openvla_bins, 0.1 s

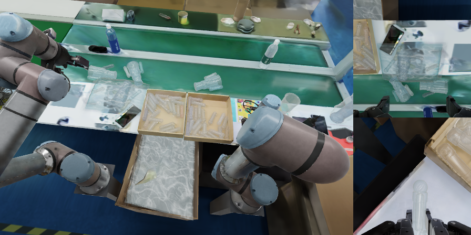R 408 92 1087, -5 53 85, -60 -70 40, 22. L -422 -217 791, 4 6 100, -99 -11 5, 87. Camera 1003, 2 -51 -86

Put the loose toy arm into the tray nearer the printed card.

128 126 125 128 127 127 0 128 128 128 128 128 128 254
